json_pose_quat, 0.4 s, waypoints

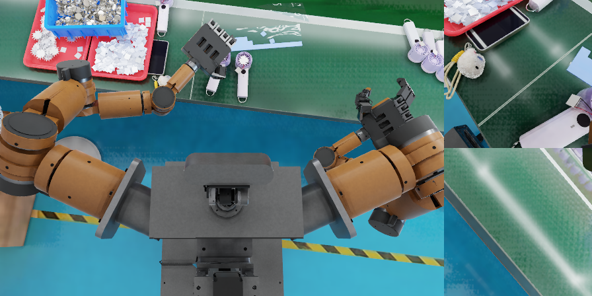R 345 -558 140, 79 -1 -61, -1 100 -3, 91, tips -95 -65 156, -133 -159 151, -109 -180 149, -37 -91 43, -19 -109 35. L 502 22 110, 20 7 -98, 98 -8 20, 40, tips -93 74 149, -108 127 143, -71 132 147, -37 90 43, -19 109 35. Camera -154 20 1358, 23 -1 -97, 0 -100 1
{"right": {"position": [0.345, -0.558, 0.140], "rotation": [0.440, -0.011, 0.898, -0.011], "gripper": 0.091, "thumb": [-0.095, -0.065, 0.156], "index": [-0.133, -0.159, 0.151], "middle": [-0.109, -0.180, 0.149], "ring": [-0.037, -0.091, 0.043], "little": [-0.019, -0.109, 0.035]}, "left": {"position": [0.502, 0.022, 0.110], "rotation": [0.044, 0.730, 0.675, 0.099], "gripper": 0.040, "thumb": [-0.093, 0.074, 0.149], "index": [-0.108, 0.127, 0.143], "middle": [-0.071, 0.132, 0.147], "ring": [-0.037, 0.090, 0.043], "little": [-0.019, 0.109, 0.035]}}

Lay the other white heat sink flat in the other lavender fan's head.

{"right": {"ring": [-0.038, -0.091, 0.042], "little": [-0.019, -0.109, 0.034]}, "left": {"position": [0.529, -0.001, 0.105], "rotation": [0.032, 0.734, 0.673, 0.086], "gripper": 0.039, "thumb": [-0.094, 0.074, 0.149], "index": [-0.107, 0.127, 0.143], "ring": [-0.037, 0.091, 0.042]}}
